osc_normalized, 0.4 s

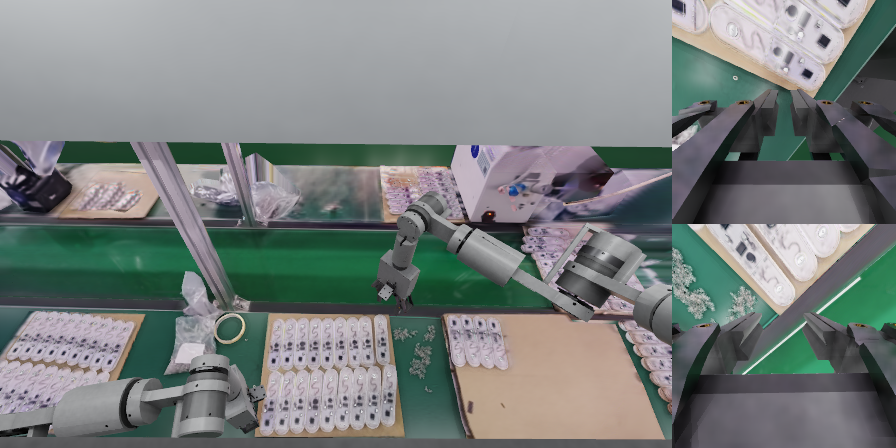R 541 -147 75, 0 1 -100, 69 72 1, 47. L 270 209 49, 0 2 -100, -90 -44 -1, 14. Base. Camera 108 0 918, 66 1 -75, 0 -100 -1

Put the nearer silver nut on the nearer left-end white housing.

[0.000, 0.000, 0.000, 0.000, 0.000, 0.000, -0.29, 0.308, 0.100, -0.009, 0.012, 0.007, -0.545, 0.63, 0.000, 0.000, 0.000]
